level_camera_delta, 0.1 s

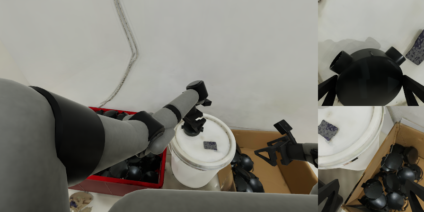R 426 558 325, -42 74 53, 86 13 50, 89. L 164 587 461, 26 96 -12, 47 -23 -85, 84. Base. Camera 951, 1 70 71, 100 -1 0

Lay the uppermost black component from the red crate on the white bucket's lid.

R500500500500500500500 L500506501500500500476 B500500500
